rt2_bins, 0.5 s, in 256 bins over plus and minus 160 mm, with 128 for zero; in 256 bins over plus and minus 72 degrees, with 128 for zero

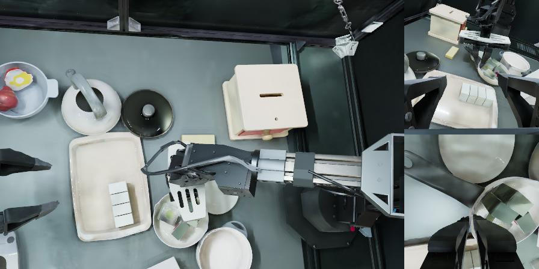R 37 -109 37, -16 -3 -99, -98 -13 17, 2. L 50 120 177, 14 -94 -30, -93 -23 28, 62. Camera 1 -1 774, 21 -22 -95, -5 -97 22

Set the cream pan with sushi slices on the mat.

0 126 128 122 128 128 128 255 128 128 128 128 128 128 0
